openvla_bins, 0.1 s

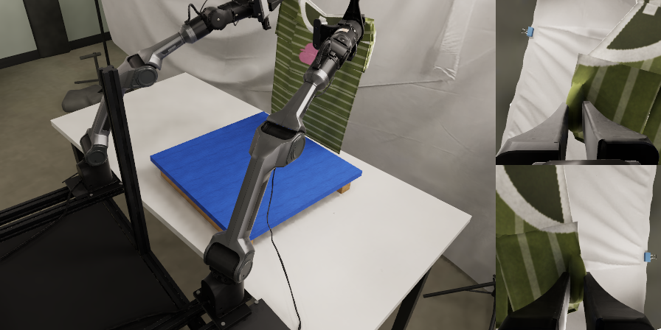R 298 -391 1129, 45 -59 68, -4 -77 -64, 12. L 103 -504 1233, 89 -40 21, 22 79 57, 12. Camera 866, 1 -80 -60

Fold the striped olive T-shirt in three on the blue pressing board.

128 128 128 128 128 128 0 128 128 128 128 128 128 0
